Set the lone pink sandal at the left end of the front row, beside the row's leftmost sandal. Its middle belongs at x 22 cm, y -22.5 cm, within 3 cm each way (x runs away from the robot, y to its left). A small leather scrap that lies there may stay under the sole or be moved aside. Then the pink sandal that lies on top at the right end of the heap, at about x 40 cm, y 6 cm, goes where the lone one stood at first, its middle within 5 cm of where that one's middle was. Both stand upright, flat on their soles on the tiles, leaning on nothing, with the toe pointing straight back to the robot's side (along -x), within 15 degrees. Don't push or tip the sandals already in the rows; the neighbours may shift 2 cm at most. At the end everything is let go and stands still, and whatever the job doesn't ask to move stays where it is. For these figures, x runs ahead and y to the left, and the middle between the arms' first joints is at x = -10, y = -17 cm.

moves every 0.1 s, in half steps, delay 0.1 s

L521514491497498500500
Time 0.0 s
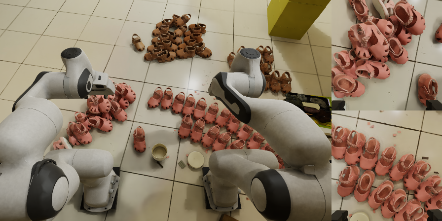C561 R577699376501600499600499503078e578613261 L422700376501600500600499502079e422613261

L541528481497496500500
L565544470494494499500
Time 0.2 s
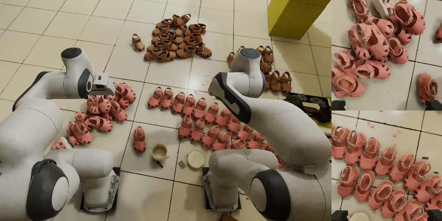C561 R577699376501600499600499503078e578613261 L423701376500600499600500502078e422613261

L579556461494492499500
L582560459494490499500
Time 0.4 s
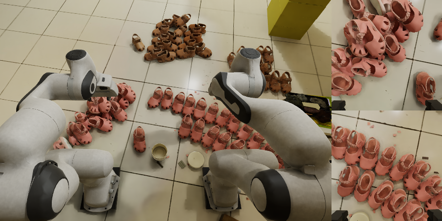C561 R577699376501600499600499503078e578613261 L428704373500600497600500503078e422613261

L580562460494490499500
L578562460494488499500
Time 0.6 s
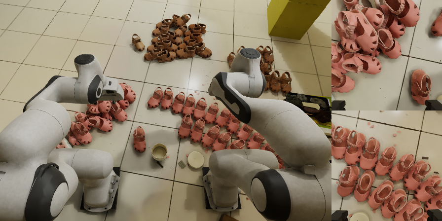C561 R577699376501600499600499503078e578613261 L434708370500600496600500505078e421613261

L579562461493488498500
L577566462493488498500
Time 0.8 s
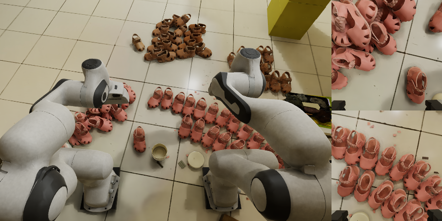C561 R577699376501600499600499503078e578613261 L440712368501600495600500507078e421613261

L577570465492488499500
L574572465492490499500
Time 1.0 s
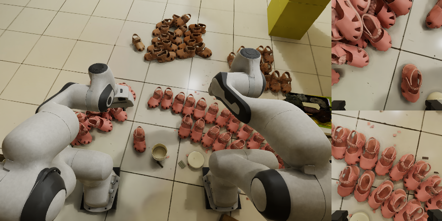C561 R577699376501600499600499503078e578613261 L445715365501600494600499509078e421613263

L572578469492490499500
L569584471492490499500
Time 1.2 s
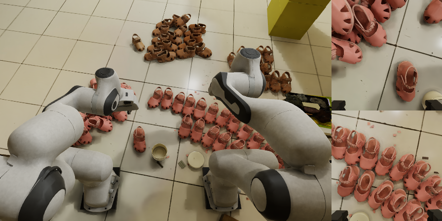C561 R577699376501600499600499503078e578613261 L450720362502600492599499510078e421612265

L566586471492490499500
L560592473490490500500
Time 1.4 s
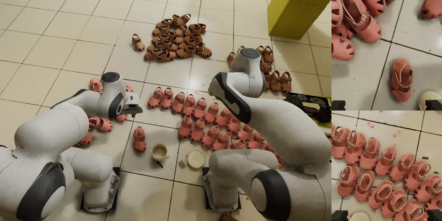C561 R577699376501600499600499503078e578613261 L455725361502600491599499512078e422610270

L556588477491490502500
L548582480493492501500
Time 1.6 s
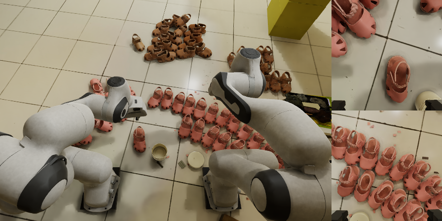C561 R577699376501600499600499503078e578613261 L459730359502599490599499513078e423608276

L540572484493492501500
L530556487494494499500
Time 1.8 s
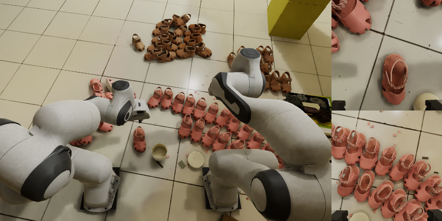C561 R577699376501600499600499503078e578613261 L462735358502599489599500514078e425607281

L525548490494494499500
L522542493494494499500
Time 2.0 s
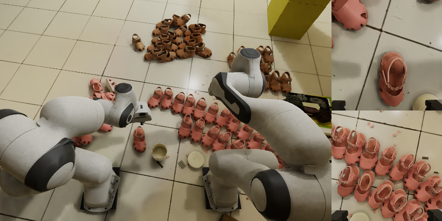C561 R577699376501600499600499503078e578613261 L463738357502599488599500515078e426607285

L521538494496494498500
L522534496496494498500
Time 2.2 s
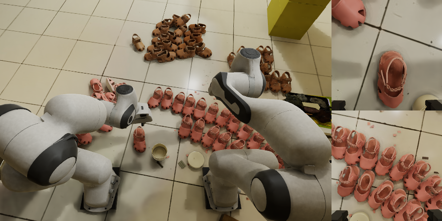C561 R577699376501600499600499503078e578613261 L463740357502599488599500515078e427606288

L522532496497494500500
L522530496497496500500
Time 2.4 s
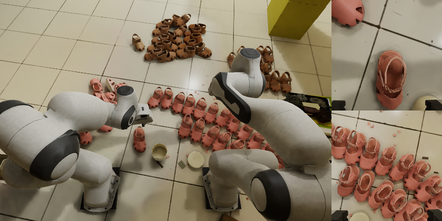C561 R577699376501600499600499503078e578613261 L464742356502599488599500516078e428606290

L522530496
L520528497496496498500
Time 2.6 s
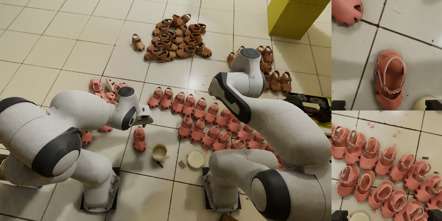C561 R577699376501600499600499503078e578613261 L465743356502599488599500515078e428606292

L519522498496494498500
L514518499497494500500
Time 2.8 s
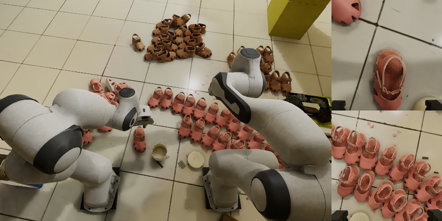C561 R577699376501600499600499503078e578613261 L465744356502599488599500516078e429606294

L514514499
L513510500
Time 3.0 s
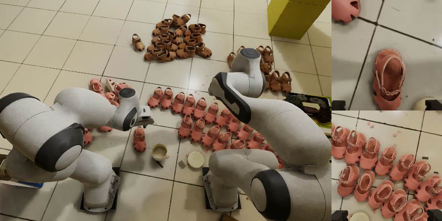C561 R577699376501600499600499503078e578613261 L465745356502599487599500516078e429606294

L513510500
L512510499
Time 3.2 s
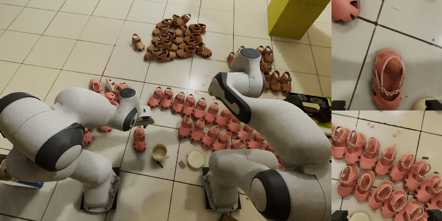C561 R577699376501600499600499503078e578613261 L466745356502599487599500517078e429606295

L510510500
L507508499
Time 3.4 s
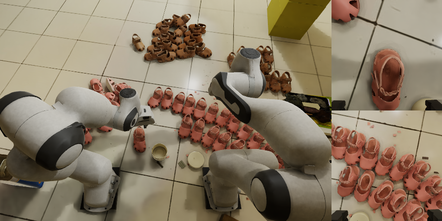C561 R577699376501600499600499503078e578613261 L466745356502599487598500517078e430606296

L504504499
hold
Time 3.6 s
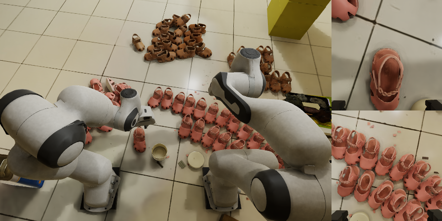C561 R577699376501600499600499503078e578613261 L467746356502599487598500518078e430606297

hold
hold
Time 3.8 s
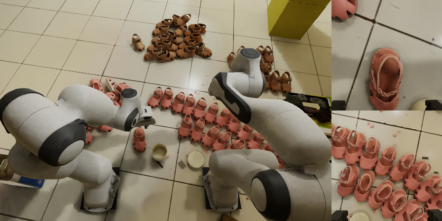C561 R577699376501600499600499503078e578613261 L467746356502599486598500518078e430606297

hold
L497522505
L496548511
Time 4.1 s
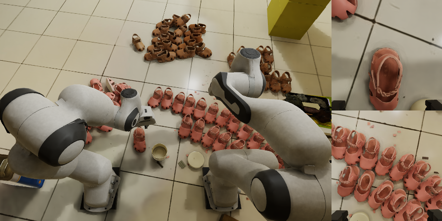C561 R577699376501600499600499503078e578613261 L467746356503599487598500518078e431607298

L496570508
L494580502
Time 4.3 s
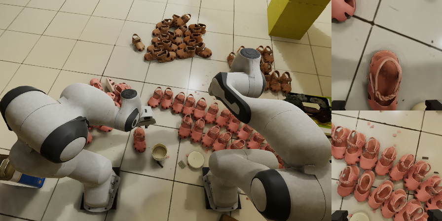C561 R577699376501600499600499503078e578613261 L467749357503599488598499519078e432607303

L494578502
L495566504
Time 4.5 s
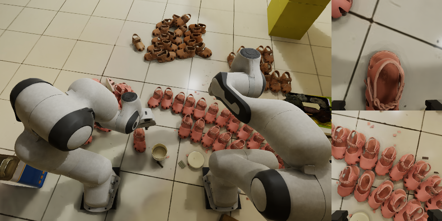C561 R577699376501600499600499503078e578613261 L467755356503599488598499519078e434608310

L496548508
L496538508
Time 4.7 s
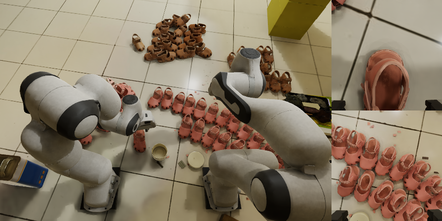C561 R577699376501600499600499503078e578613261 L467759356503599487598500518078e436610316

L495532509
L493528508
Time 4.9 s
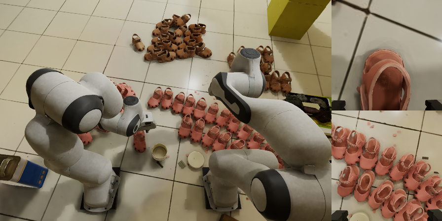C561 R577699376501600499600499503078e578613261 L468761356503599487598500519078e437611319

L492526506
L492526506
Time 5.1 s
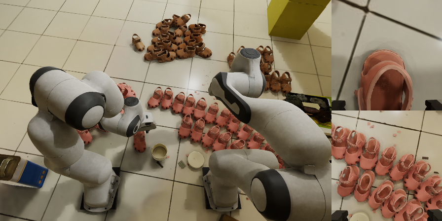C561 R577699376501600499600499503078e578613261 L468763356503599487598500519078e437612322

L494524505
L495522506
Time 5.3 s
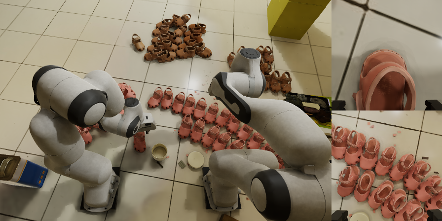C561 R577699376501600499600499503078e578613261 L467764356503599487598500519078e438613324

L497516505
L497512505
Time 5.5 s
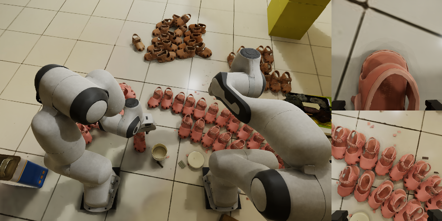C561 R577699376501600499600499503078e578613261 L467766356503599487598500519078e438614325

L497506505
L495504506
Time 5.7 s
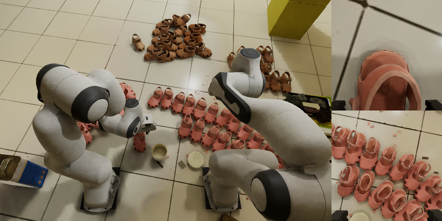C561 R577699376501600499600499503078e578613261 L467766355503599486598500519078e439614326

L495502506
L495502506
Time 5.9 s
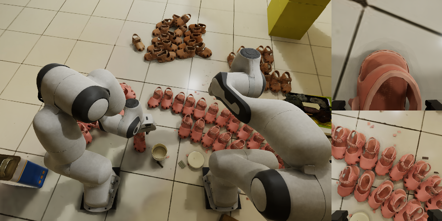C561 R577699376501600499600499503078e578613261 L467766356503599486598500519078e439614326

L497502505
hold
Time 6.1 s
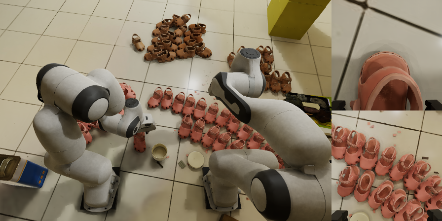C561 R577699376501600499600499503078e578613261 L467766356503599487598500518078e439614327

hold
hold
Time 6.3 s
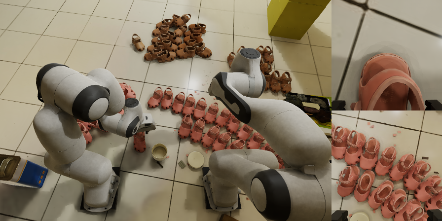C561 R577699376501600499600499503078e578613261 L467767356502599487598500518078e439614327

hold
hold
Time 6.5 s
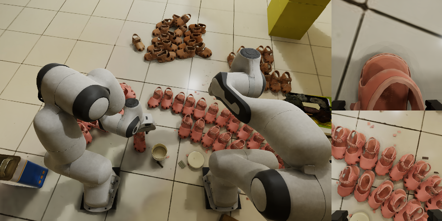C561 R577699376501600499600499503078e578613261 L467767356502599487598500518078e439614327

L500500500500498500495
L500500500500498500495
L500500500499500498494
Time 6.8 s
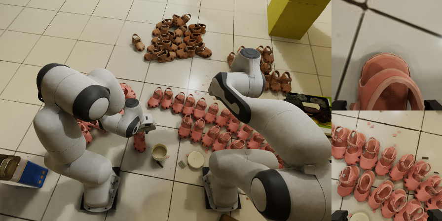C561 R577699376501600499600499503078e578613261 L467767356502599487598500518069e439614327

L500500500499500498494
L500500500499500498494
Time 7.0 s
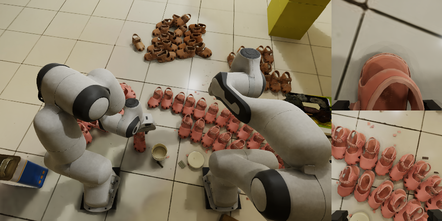C561 R577699376501600499600499503078e578613261 L467767356502599487598500518064e439614327

L499500498499500498494
L499500498499500498495
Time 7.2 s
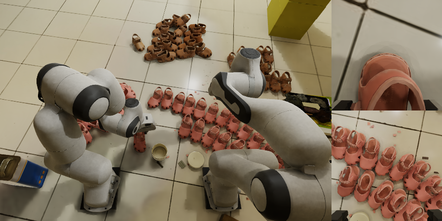C561 R577699376501600499600499503078e578613261 L467767356502599487598500518064e439614327

L499500498500500500495
L500500500500500500494
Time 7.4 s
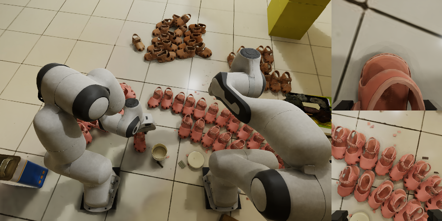C561 R577699376501600499600499503078e578613261 L467767356503599486598500519062e438614327

L500500500500500500495
L499488511500500500495
